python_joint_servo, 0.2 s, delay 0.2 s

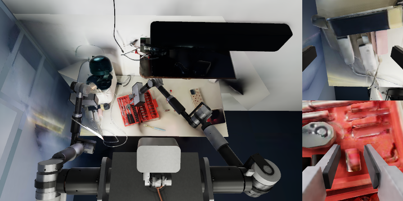R joints 160 -110 -142 -20 68 69 -70, 559 154 31, -1 51 -86, 99 14 7, 25. L joints -111 -86 102 -112 -9 130 -16, 473 424 117, 2 1 -100, -1 -100 -1, 82. Camera -21 26 1234, 44 -2 -90, -1 -100 2
right.servo_j([2.787, -1.927, -2.475, -0.352, 1.193, 1.211, -1.216])
right.gripper.move(0.025)
left.servo_j([-1.939, -1.507, 1.785, -1.948, -0.158, 2.274, -0.283])
left.gripper.move(0.082)

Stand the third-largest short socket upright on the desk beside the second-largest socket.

right.servo_j([2.789, -1.910, -2.479, -0.360, 1.187, 1.235, -1.179])
right.gripper.move(0.024)
left.servo_j([-1.932, -1.504, 1.784, -1.952, -0.157, 2.271, -0.281])
